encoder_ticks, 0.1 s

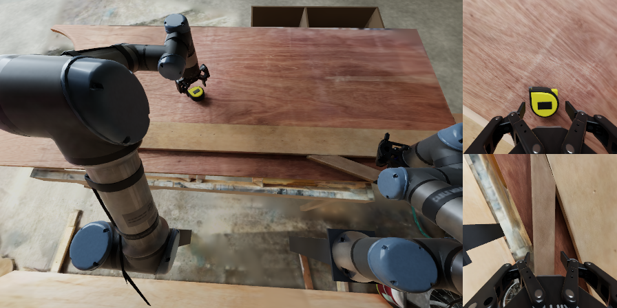R joints -87 -78 -149 -43 90 -67, 283 -505 29, 0 0 -100, 94 -35 0, 71. L joints -92 -122 -93 -55 90 -41, 639 226 39, 0 -1 -100, 63 -78 1, 88. Camera 50 14 765, 37 5 -93, 5 -100 -3
1055,1163,351,1557,3072,1283,71,997,665,985,1422,3070,1576,88

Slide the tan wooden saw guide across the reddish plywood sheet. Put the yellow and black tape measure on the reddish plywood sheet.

1055,1132,334,1604,3072,1288,68,998,653,976,1443,3070,1579,83
